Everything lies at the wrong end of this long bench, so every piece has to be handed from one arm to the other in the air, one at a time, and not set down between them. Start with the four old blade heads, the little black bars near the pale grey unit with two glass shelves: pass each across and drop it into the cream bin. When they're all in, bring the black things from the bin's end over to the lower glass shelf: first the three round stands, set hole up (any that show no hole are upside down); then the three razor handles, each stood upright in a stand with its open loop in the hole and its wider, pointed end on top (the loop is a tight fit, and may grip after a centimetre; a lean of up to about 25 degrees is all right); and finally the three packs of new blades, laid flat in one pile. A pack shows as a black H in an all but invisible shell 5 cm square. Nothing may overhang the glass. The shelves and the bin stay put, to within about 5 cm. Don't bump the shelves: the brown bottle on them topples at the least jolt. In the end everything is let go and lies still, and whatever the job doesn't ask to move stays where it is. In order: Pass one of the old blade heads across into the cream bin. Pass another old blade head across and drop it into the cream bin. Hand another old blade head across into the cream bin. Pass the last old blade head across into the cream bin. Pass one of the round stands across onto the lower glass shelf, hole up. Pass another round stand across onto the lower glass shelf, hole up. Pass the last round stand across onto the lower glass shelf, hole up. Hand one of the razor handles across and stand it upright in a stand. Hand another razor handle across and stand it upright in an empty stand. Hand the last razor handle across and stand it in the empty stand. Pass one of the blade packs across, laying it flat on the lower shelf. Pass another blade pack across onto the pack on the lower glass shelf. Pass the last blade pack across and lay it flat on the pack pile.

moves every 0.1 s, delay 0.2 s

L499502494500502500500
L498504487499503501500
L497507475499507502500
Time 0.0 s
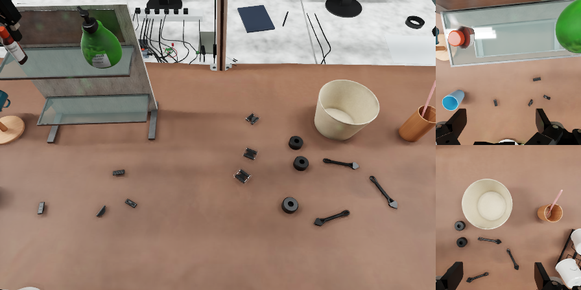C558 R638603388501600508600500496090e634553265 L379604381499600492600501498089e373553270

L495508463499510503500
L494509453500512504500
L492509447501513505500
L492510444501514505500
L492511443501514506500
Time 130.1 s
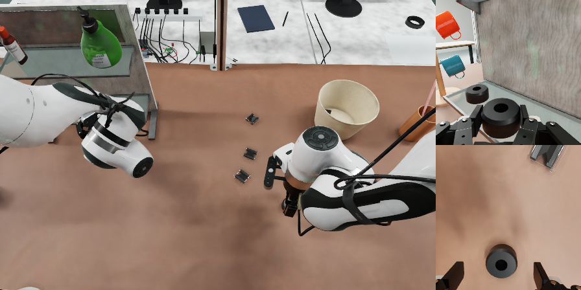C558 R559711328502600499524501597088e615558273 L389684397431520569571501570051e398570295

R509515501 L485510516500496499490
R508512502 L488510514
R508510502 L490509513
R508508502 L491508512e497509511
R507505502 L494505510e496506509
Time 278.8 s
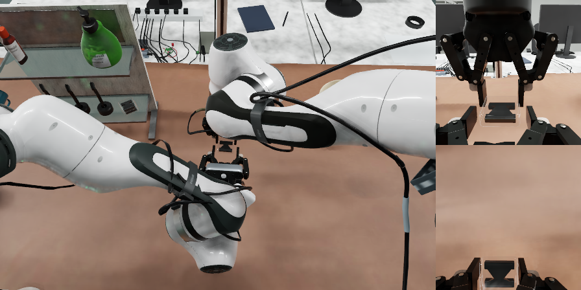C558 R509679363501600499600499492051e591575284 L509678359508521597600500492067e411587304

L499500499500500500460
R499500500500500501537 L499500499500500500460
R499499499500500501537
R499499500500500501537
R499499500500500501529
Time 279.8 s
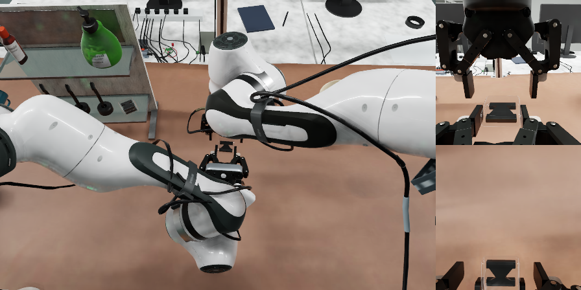C558 R509678364500600499600500492088e591574284 L509678359508521597600500492052e411587304

R519460498 L492499503501499501490
R526463498 L486498506501497501490
R523474498 L487497506501497500490
R523480497 L477496510501495500490
R522485495 L468494513501493500490
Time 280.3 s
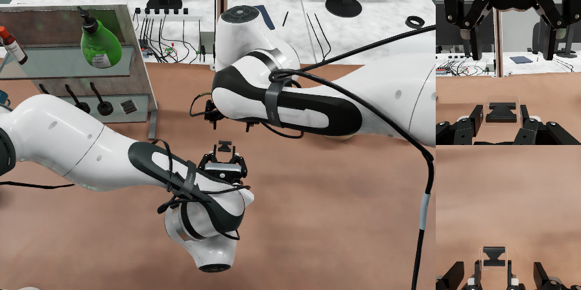C558 R513664365500600499600500492088e595570282 L507679360507521597600500493052e411587305

R518492494 L459493516501490500490
R514496494 L452492518501489499490
R510498494 L448491518501488499490
R508499495 L447489517501488498490
R508499495 L447487516501488498490
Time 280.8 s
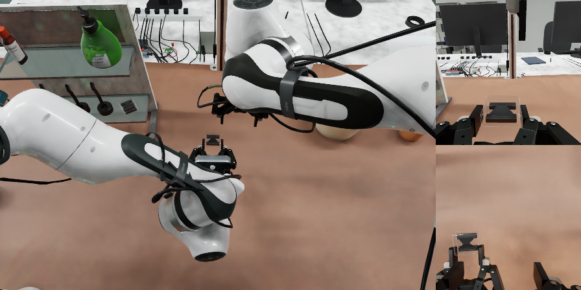C558 R517659365499600499600501491088e599567280 L497679367499521598600502501052e407587307

R507499496 L447485516501488498490
R507499496 L447485515502488498490
R507499496 L447485515502488498490e488476485
R507499496 L447486515502488498490e489477485
R507499496 L447486516502488498490
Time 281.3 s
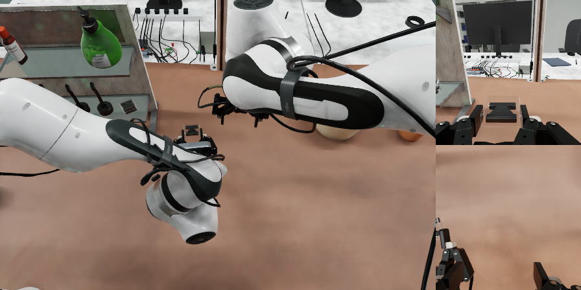C558 R517659364500600499600500491088e599567280 L480678375486522597599502514052e400584308

R506498496 L447486517503488499490
R505498498 L447487518503488499490
R503498499 L447488518502488498490
L448488518502488498490
R500501502 L448488518502488498490
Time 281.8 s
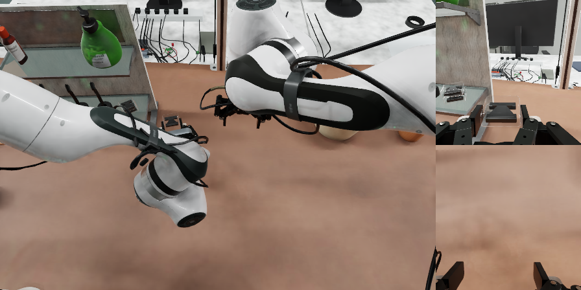C558 R519659363500600498600500492088e600566279 L463677383474521594596503526052e394580307

R499502503 L449489519502488498490
R498502504 L450490520502489498490
R498501504 L451491521502490497490
R498501504 L453492523502490497490
R498501504 L454493524502491497490
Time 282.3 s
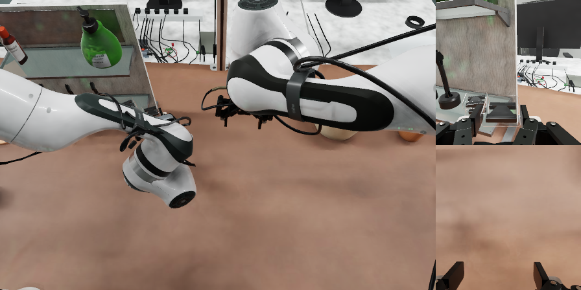C558 R520658362500600498600500492088e600566278 L446676391462520590592503538052e389579308

R498501504 L458493526502492497490
R498501504 L464493526502493497490
R498501504 L473492523502495497490
R497501504 L479494521503496497490
R497501503 L485496519503497497490
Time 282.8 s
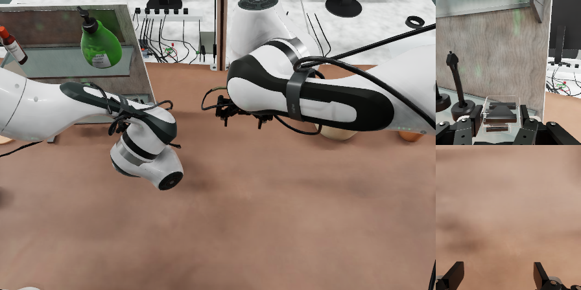C558 R520658363500600498600500492088e600566278 L430676400453520586588503547052e384578308

R497501502 L488497517503498498490
R497502502 L490498515503498497490
R497502502 L492499514502498497490
R497502502 L495499512502499497490
R497502502 L497502511502499497490
